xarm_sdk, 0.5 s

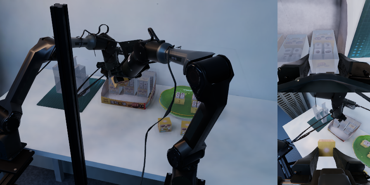R 236 -32 244, 44 51 -74, 71 -71 -7, 39. L 518 95 83, 40 1 -91, 2 100 2, 51. Camera -732 -358 803, 82 23 -52, 26 -96 0
right.set_servo_cartesian([236.5, -31.7, 244.5, -174.7, -41.9, 41.4])
right.set_gripper_position(332)
left.set_servo_cartesian([517.9, 95.5, 82.8, 178.7, 23.9, 178.4])
left.set_gripper_position(435)

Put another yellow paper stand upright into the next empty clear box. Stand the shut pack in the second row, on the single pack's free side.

right.set_servo_cartesian([237.0, -30.6, 247.5, -174.3, -42.2, 41.2])
right.set_gripper_position(246)
left.set_servo_cartesian([526.5, 96.5, 78.0, 179.9, 25.0, 179.0])
left.set_gripper_position(349)
